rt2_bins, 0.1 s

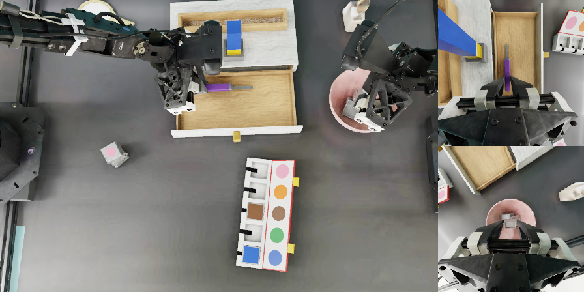R 117 -244 64, 14 27 -95, 89 -45 0, 31. L 145 59 34, 2 -45 -89, -100 -6 0, 13. Camera -164 -9 804, 23 4 -97, 3 -100 -4

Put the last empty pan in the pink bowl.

0 128 128 128 128 128 128 83 128 128 128 128 128 128 138
